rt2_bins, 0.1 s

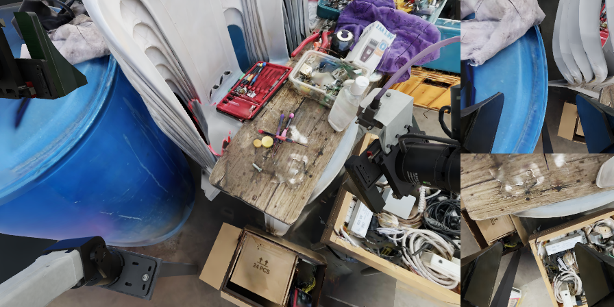R 262 -161 145, 43 53 -74, 81 -59 5, 86. L 276 364 305, 82 1 -57, 1 -100 0, 87. Camera 62 0 558, 42 18 -89, 20 -97 -10

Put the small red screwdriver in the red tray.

0 134 138 126 129 126 135 0 128 128 128 128 128 128 0
